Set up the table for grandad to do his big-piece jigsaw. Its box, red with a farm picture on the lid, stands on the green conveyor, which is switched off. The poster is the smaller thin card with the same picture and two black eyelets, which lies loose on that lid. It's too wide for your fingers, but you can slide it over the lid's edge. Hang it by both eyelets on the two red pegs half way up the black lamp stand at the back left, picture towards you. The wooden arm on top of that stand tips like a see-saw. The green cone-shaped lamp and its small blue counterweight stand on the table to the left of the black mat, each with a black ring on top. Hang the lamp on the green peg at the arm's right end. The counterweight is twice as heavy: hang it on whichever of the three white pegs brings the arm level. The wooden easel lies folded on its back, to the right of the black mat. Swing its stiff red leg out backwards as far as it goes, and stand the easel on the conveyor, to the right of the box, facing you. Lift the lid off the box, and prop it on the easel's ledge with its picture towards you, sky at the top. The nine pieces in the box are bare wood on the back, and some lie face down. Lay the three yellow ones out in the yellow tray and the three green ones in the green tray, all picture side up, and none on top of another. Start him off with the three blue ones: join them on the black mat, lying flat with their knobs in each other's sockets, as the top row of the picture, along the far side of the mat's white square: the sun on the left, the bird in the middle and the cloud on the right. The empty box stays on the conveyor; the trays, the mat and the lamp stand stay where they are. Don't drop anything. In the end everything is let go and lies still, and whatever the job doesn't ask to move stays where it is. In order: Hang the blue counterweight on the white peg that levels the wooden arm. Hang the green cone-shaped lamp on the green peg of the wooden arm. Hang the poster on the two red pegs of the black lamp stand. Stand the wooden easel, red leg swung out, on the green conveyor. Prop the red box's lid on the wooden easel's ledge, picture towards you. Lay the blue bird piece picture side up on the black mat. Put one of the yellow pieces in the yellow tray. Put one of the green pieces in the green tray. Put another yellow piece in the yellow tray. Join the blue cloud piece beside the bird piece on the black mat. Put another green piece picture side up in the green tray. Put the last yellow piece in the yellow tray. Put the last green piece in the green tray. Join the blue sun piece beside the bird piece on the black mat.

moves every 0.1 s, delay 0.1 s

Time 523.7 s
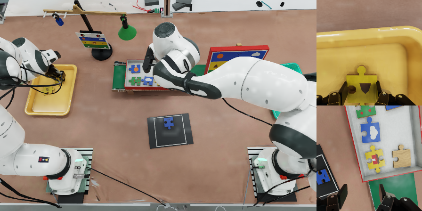C571 R502713361502600500523499597061e587612283 L340757383501600501599500489051e374606311

R448517517497494502500 L501500499500500500514
R446519517497493502500 L501500499500500500511
R444519517497493502500 L501500499500500500511
R450519515496493503500 L500500499500500500508
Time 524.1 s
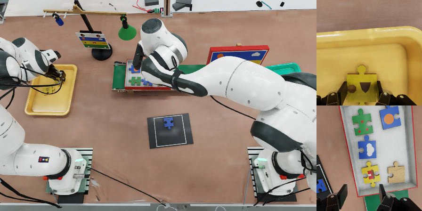C571 R493713365502600501520498598061e581620287 L340757383501600501599499489058e374606311

R459528511496494503500
R469535507496495503500
R476538503496496502500
R480536499495497502500
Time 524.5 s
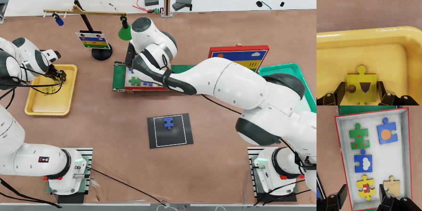C571 R485716370502600502516497599061e575630292 L340757383501600501599499489062e374606311

R481532498495497503500
R482528497495498503500
R483526497495498504500
R483526497495498504500
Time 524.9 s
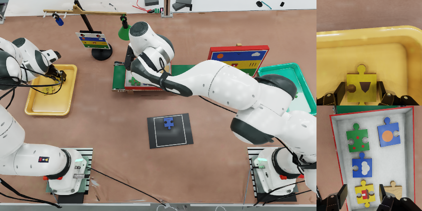C571 R483721370503600503516497599061e574634293 L340757383501600501599499489062e374606311

R483526497495498504500
R483527498495498504500
R483524498495498504500
R484522498495498504500
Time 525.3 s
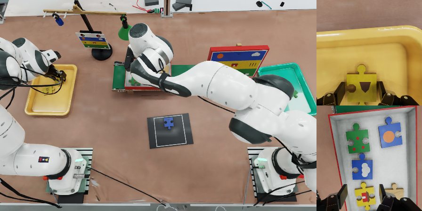C571 R483724370503600502515497599061e573636294 L340757383501600501599499489062e374606311

R485520497496498504500
R486518496495498504500
R486517496495498504500
R488515498496498504500
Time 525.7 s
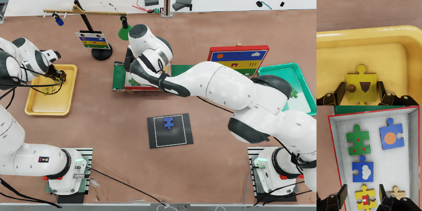C571 R481726369502600500515500599061e572638295 L340757383501600501599499489062e374606311

R491511501498498502500
R494505502
R495500501
R497496499
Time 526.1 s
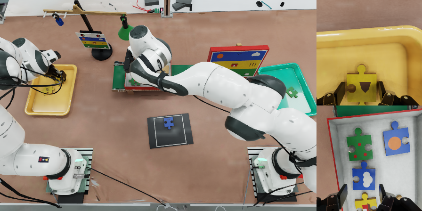C571 R479730370500600498513502599061e572641296 L340757383501600501599499489062e374606311

R500496498
R502497497
R504498497
R504499497
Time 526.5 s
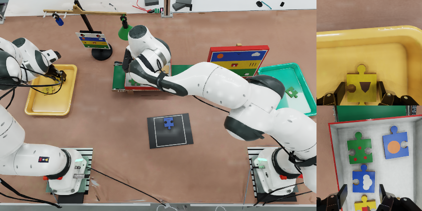C571 R478729370499600498513502599061e572642297 L340757383501600501599499489062e374606311

R504499497
R504499498
R503499498
R503498498
R503498499
R503498499
R503499499
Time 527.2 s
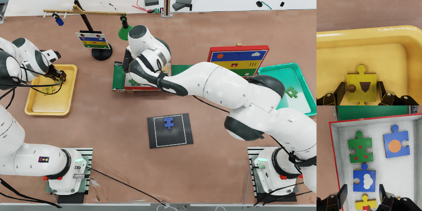C571 R478729370500600498513502599061e572642297 L340757383501600501599499489062e374606311

R503500499
R502500499
hold
hold
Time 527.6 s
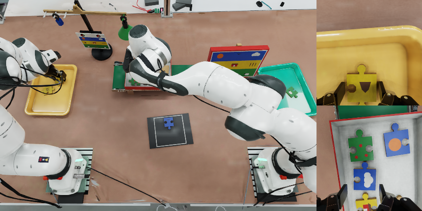C571 R479729369500600497513503599061e572641296 L340757383501600501599500489062e374606311

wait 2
R500501502
R500501502
R500508502
R499515503
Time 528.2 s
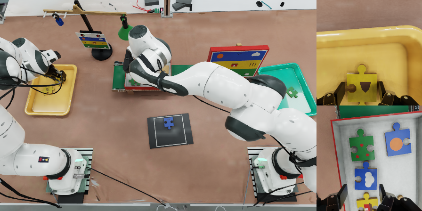C571 R479729369500600497513503599061e572641296 L340757383501600501599500489062e374606311

R499514503
R497518503
R496519503
R495520503
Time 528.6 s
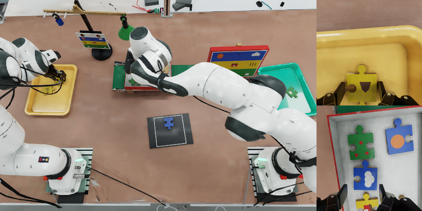C571 R480731369501600497514503599061e572641296 L340757383501600501599500489062e374606311

R494517503
R493516503
R493515503
R492516503
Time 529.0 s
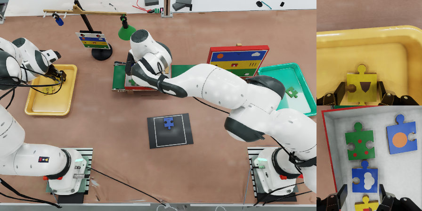C571 R481735369501600497514503599061e571642296 L340757383501600501599500489062e374606311

R493517503
R493517503
R493515504
R493511504
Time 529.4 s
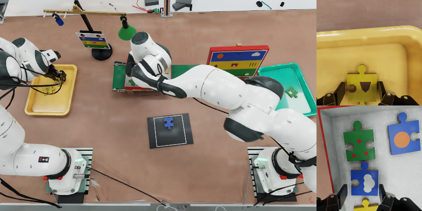C571 R481738369501600497514502599061e571643296 L340757383501600501599500489062e374606311

R492509503
R492507503
R492507503
R492507503
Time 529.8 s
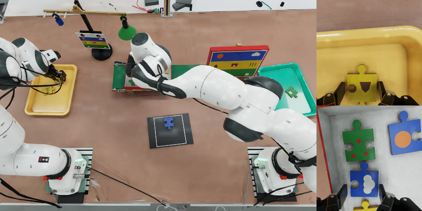C571 R481738369501600498514502599061e571643296 L340757383501600501599500489062e374606311

R493506503
R495505503
R496502504500500501460
R496500504500501501460
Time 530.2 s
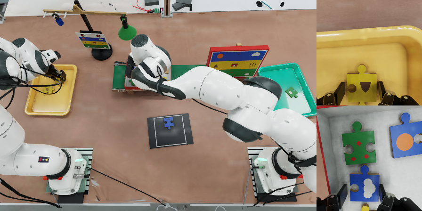C571 R480740369501600498513502599058e570644296 L340757383501600501599500489062e374606311

R497498503500501501460
R499501500500501500460
R500502498499500500460
R499500498499500500460
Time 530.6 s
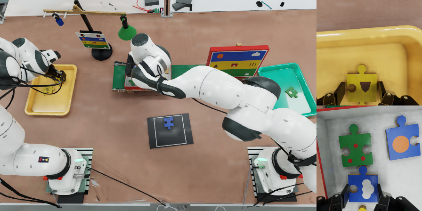C571 R479740370500600499513501599051e571645297 L340757383501600501599499489062e374606311

R500499498
R500500498
R501500498
R501500498
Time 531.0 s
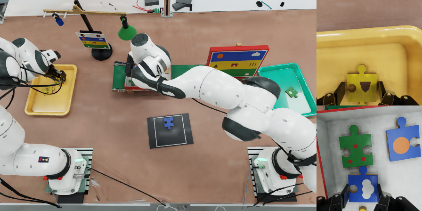C571 R478740370499600498514502599051e570645297 L340757383501600501599499489062e374606311

R501500498
R501500498
R501500499
hold
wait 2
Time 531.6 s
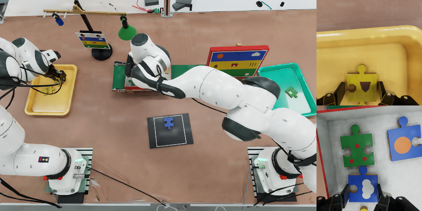C571 R479740370500600498514502599051e571645297 L340757383501600501599499489062e374606310

R501477500 L500477500
R501455500 L501454500
R505436495501500499490 L504433498
R511424490501499497490 L508421495499498501500
R522439479502498493490 L519431490499494501500
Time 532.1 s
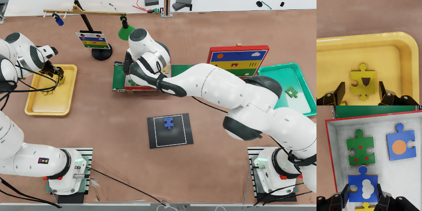C571 R478728368499600496513504599051e572642296 L341743385501600502599499489062e375600302

R532459470502497490490 L529447486499491501500
R537480463503496487490 L536464485498489502500
R542494458503496486490 L539480485498488502500
R545499457503496486490 L540488486498487503500
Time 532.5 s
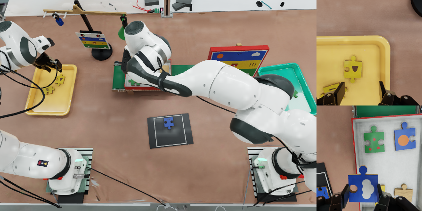C571 R482719360507600496508504600051e573633292 L352729382503600502600497498062e375593289

R547498458503497486490 L540492487498486503500
R541495469503498489490 L527494491498490503500
R542493470503498490490 L528493492499490503500
R543493469503498490490 L529492492499489503500
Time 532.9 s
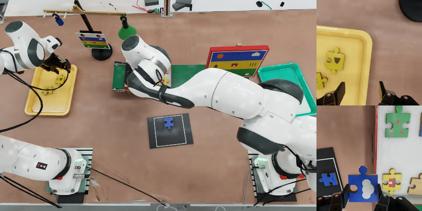C571 R490720349518598497504503600051e575627285 L364728378503600502600497509062e376591283

R546493464503498488490 L535490491499487504500
R539493470503498490490e520468482 L528491493499490504500
R539493468503498490490e520469482 L530490493499489504500
R540494467503497490490 L531490492499488503500
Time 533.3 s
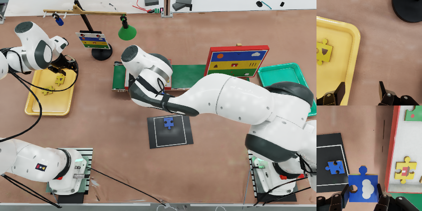C571 R497720340527596498501502600051e577621280 L376726376503600501598497520062e377591280

R543494462502497489490 L535490491499487503500
R537494469503497492490 L526491494500490503500
R537495467503497492490 L528491494500490504500
R539496466503496491490 L530491493500488504500
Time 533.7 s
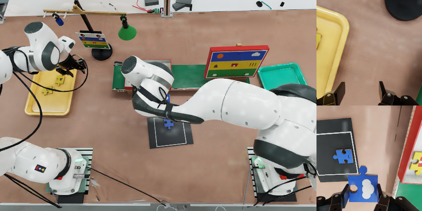C571 R504720331535594498498503600051e579618276 L387725373503600501595496530062e378590277

R543498463503496489490 L536490492500486504500
R536498470503496491490 L527491495500490504500
R533507473503497493490 L528491495500490504500
R532515476503497493490 L529491495500488504500
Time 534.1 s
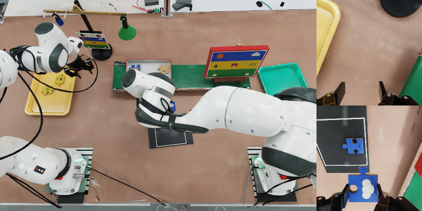C571 R510722323543590499495504600051e580615273 L397723371503600501592497540062e379589275

R534523476504497493490 L535490494500486504500
R529518483504497494490 L527491496500490504500
R522525489504497497490 L529491497500490504500
R515532495505497499490 L531491499500488504500
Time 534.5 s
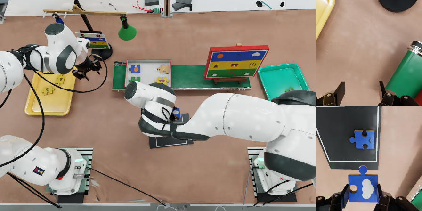C571 R517728315550587499494505600051e580615271 L409722368503600501587497550062e381589274

R512541500505498500490 L537490499500486504500
R511535501505498500490e497504501 L529491502500489504500
R509538502505499500490 L532491504500489503500
R507540502504499500490 L534492506500488503500
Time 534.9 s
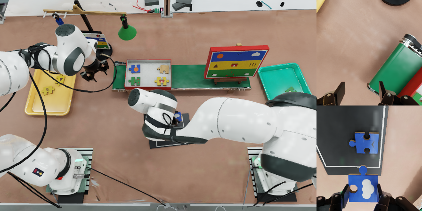C571 R519739314550587500493505600051e578618271 L420720366502600501581498559062e382589273

R506544504504499500490 L540492507500486503500
R507534504504499500490 L533495508499489503500
R506522503504499500490 L536497510499488503500
R504510502503499501490 L539500513499487503500
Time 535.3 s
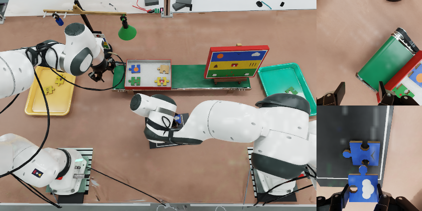C571 R520750315551586500493504600051e575622272 L430717364502600502574497567062e384589273

R502501501503499502490 L545502515499485503500
R501497502503499502490 L537504514499488503500
R502497502503499502490 L539505516498488503500
R504497501503499501490 L541505518498487503500
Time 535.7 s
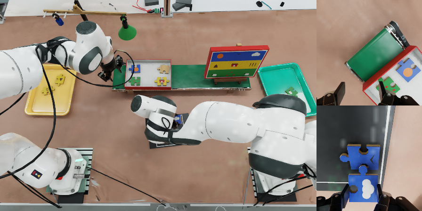C571 R519751315550587501493503600051e574623272 L441716365502600502566497575062e387590276

R505496500 L546504520498485503500
R506497499 L538504518499488503500
R506497498 L540506520499488503500
R505498499 L541506522499487503500
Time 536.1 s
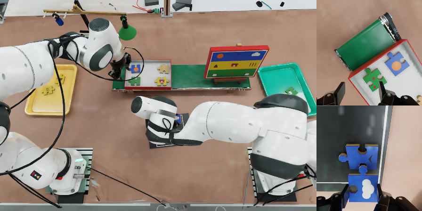C571 R519751315550587503492501600051e574622272 L452715367502600501557497582062e391592280

R503499499 L546506524499486503500
L537506522499489504500
L539508524499488504500
R498502500 L540508526499487504500
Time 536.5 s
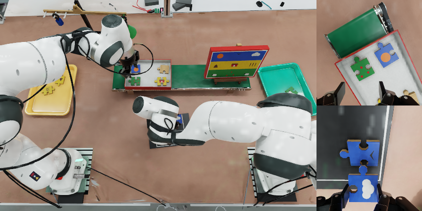C571 R521750315550587503492501600051e576620271 L464714370502600501547498588062e397595285

R498501500 L545508529499486504500
R498501501 L536508525500489504500
R499501501 L538509526500489504500
R499501502 L539510527500487504500
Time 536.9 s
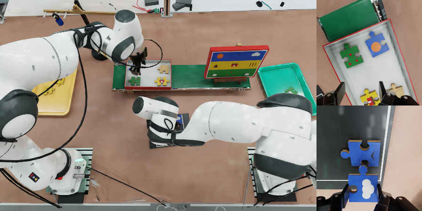C571 R520750315550587503492501600051e576620271 L475714374503600500537499593062e403599291

R499501502 L543509529500486504500
R499501502 L534509526500489504500
R499501502 L536511527500488504500
R499501502 L538513529501487504500
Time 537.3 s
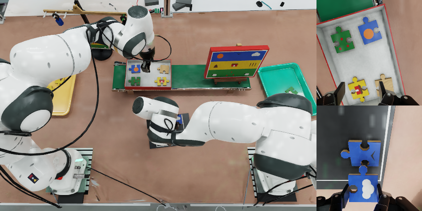C571 R520750315550587503492501600051e576620271 L486714378503600499528500596062e409604295

R499501502 L540513530501486504500
R499501502 L534513527501488504500
R499501502 L523521523501491505500
R499502501 L513527520501494505500
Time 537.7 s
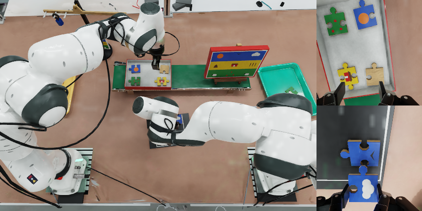C571 R521750315550587503492501600051e575620271 L497715381503600499518500598062e415610300

R498502501 L506530518501495505500
R498501500 L502529517501496504500
R498501500 L502526516502496504500
L502522516502496503500
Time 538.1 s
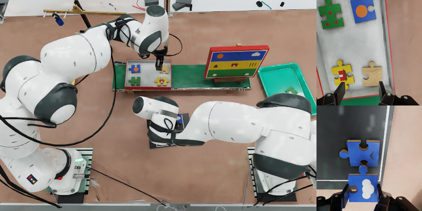C571 R521750315550587503492501600051e575621271 L498721382501600498516502599062e418614302

L504520516503496503500
L504520516503496502500
L504520516503496502500
L504520515503496502500
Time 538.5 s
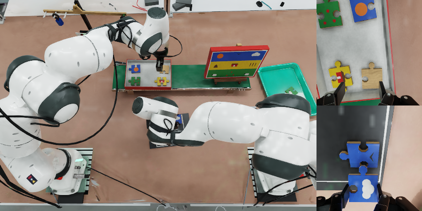C571 R520750315550587503492501600051e575621271 L499723382501600498515502599062e419615303

L503518515503497503500
L503515514503497503500
L503513514503497502500
L502512514503497502500
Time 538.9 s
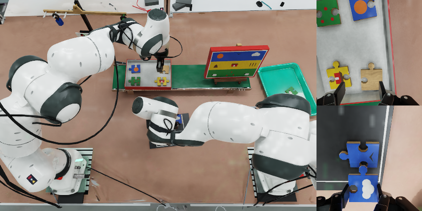C571 R520750315550587504492501600051e575621271 L499725382501600498515502599062e420616304

L502511515503497502500
L501512514503497502500
L501511513502498502500
L502509509
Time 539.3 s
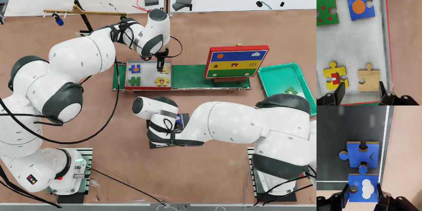C571 R520750315550587504492501600051e575621271 L499726384500600499513501599062e420617304

L501504506
L500500503
L499497500
L498496499
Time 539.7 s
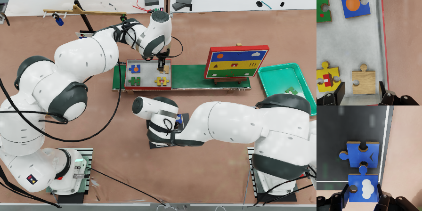C571 R520750315550587504492501600051e575621271 L500729387499600500512500599062e422620306

L497497498
L497498497
L497498497
L497498497
L497498496
L497498496
L498498496
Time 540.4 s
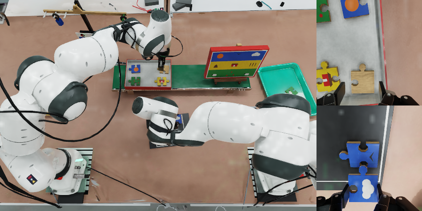C571 R520750315550587503492501600051e575621271 L500728387499600500512500599062e422620306

L498498496
L499498497
L499499497
L499500498
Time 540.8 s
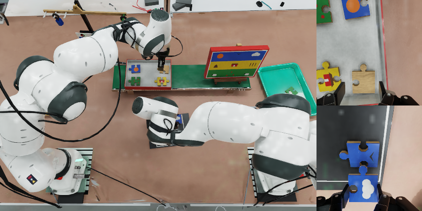C571 R520750315550587503492501600051e575621271 L500728387499600500512500599062e421619306

L499501498
hold
hold
hold
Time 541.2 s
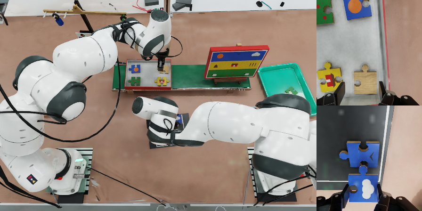C571 R520750315550587503492501600051e575621271 L499728386499600500512501599062e421619306

R500501500
R501503501
R501503501
R501503501
R501503500
R501503500
R501504500
R500505500
R499506500
R498506500
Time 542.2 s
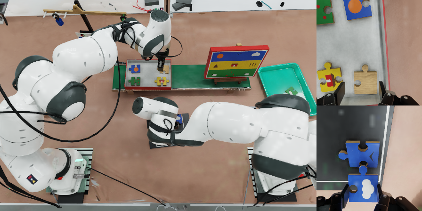C571 R521751315551586503492501600051e575621271 L499728386499600500512500599062e421619306

R496505500
R495504500
R493503500
R492503500
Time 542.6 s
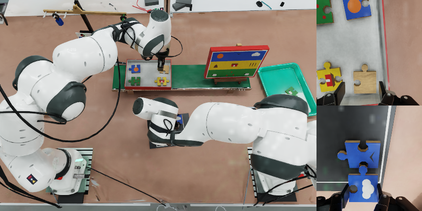C571 R521752315551586504492501600051e574622271 L500728386499600500513500599062e421619306

R492503500
R492503500
R492503500
R492503500
R492503500
R494502499
R496501499
hold
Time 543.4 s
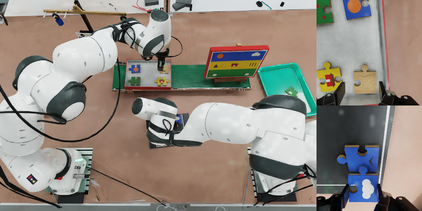C571 R519753315550587504492501600051e574623271 L500728386499600500513500599062e421619306

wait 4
R501500500
R501500500500501501490
R501501500500501502490
hold
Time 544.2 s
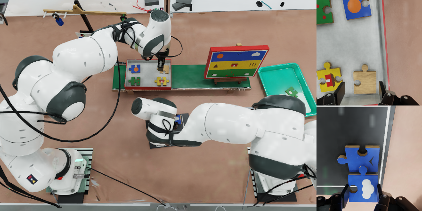C571 R519753315549587503492501600051e573623271 L500728386499600500513500599062e421619306

R502501499500500503490
R503500498
R504500498
R505500497499500503490
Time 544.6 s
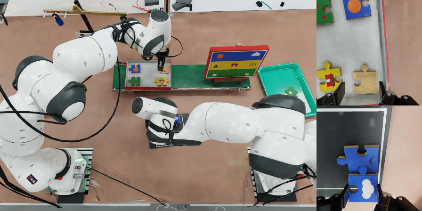C571 R518754316548588504492500600051e574623272 L500728386499600500513500599062e421619306

R505500497499500503490
R505500497499500503490
R504500497
R503500498499500502490
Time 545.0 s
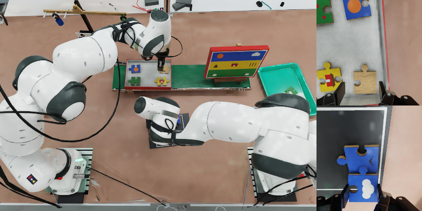C571 R519754316545589503492500600051e575621272 L500728386499600500513500599062e421619306

R501500499499500503490
R499501501499500505490
R499501501499499506490
R499502501499499506490
